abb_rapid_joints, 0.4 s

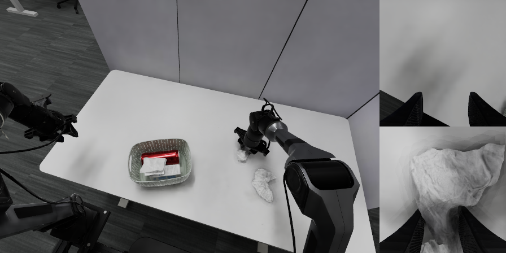R joints 20 129 -90 -6 53 53, 415 -163 13, 6 -4 -100, -49 -87 0, 31. L joints 42 75 -51 -12 66 14, 202 432 170, 15 -7 -99, 58 -80 14, 41. Camera 25 -39 703, 52 16 -84, 29 -96 0
T_ROB_R: MoveAbsJ [20.5,128.8,-90.1,-5.6,53.1,52.5], vmax, fine, tool0;
T_ROB_R: g_MoveTo 30.7;
T_ROB_L: MoveAbsJ [42.2,75.4,-51.5,-12.0,65.7,14.0], vmax, fine, tool0;
T_ROB_L: g_MoveTo 40.9;

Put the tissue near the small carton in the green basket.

T_ROB_R: MoveAbsJ [21.0,127.5,-89.5,-5.8,53.3,53.9], vmax, fine, tool0;
T_ROB_R: g_MoveTo 19.9;
T_ROB_L: g_MoveTo 40.0;
